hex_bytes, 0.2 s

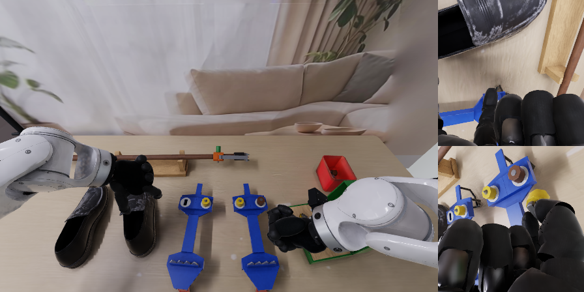R 159 491 197, 24 82 53, 91 -37 17, 7, tips -2 -142 196, 14 -153 193, -4 -124 119, -5 -129 104, 21 -117 96. L -229 468 254, -17 95 -27, 66 32 68, 63, tips -39 118 206, -13 192 202, -4 128 108, 4 136 94, 15 128 80. Camera 622, -1 72 70, 100 1 0

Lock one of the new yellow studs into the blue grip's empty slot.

88C7287937A590B822FFF80C7F57F98008008008008008008008008008008008007E782F7B98637847B663F8268228028227DA7F6800800800800800800800800800
